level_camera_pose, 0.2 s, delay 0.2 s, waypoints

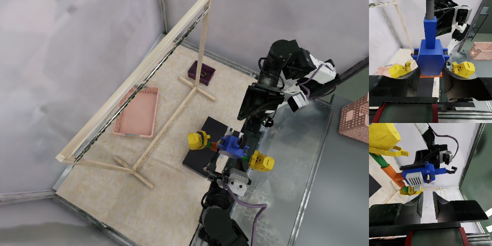R 176 510 188, -35 9 -93, -16 -99 -3, 28. L 131 553 75, 36 2 93, 93 0 -36, 62. Camera 1007, 0 95 31, 100 0 0
R544628297465509407484401497028 L533638269536502593593500464062

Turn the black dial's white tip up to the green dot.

R543627296465509407483401497022 L533638269537502593593500463022
